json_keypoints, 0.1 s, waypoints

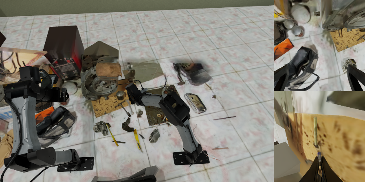R 445 3 24, 66 25 -71, -66 -25 -71, 6. L 275 369 299, 46 -1 -89, -3 -100 0, 98. Camera -151 -30 929, 57 -1 -82, -5 -100 -2
{"right": {"points": [365.5, -27.3, 108.6, 453.3, 6.5, 33.0, 435.8, 0.0, 14.3]}, "left": {"points": [220.2, 370.9, 405.4, 273.8, 310.1, 298.9, 277.2, 428.2, 298.8]}}

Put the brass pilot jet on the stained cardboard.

{"right": {"points": [373.3, -26.9, 104.0, 467.3, 7.0, 34.8, 442.1, -2.1, 6.9]}, "left": {"points": [220.1, 370.8, 405.4, 273.7, 310.1, 299.0, 277.1, 428.2, 298.9]}}
